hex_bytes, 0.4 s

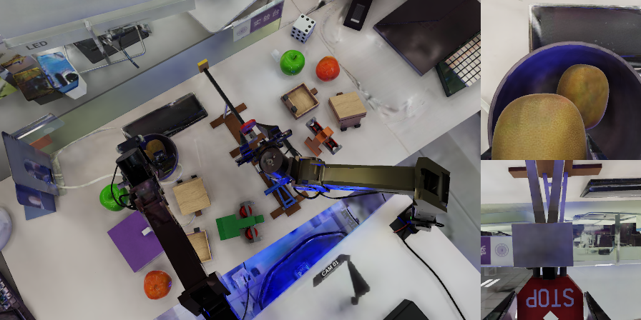R 34 910 306, -49 40 78, -85 -2 -52, 45. L -259 972 222, -26 84 48, 88 -1 48, 56. Camera 1062, 1 97 23, 100 -1 0

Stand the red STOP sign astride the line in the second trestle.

8047F87FC800800800FFF7D27FD87D7F97E480CD27
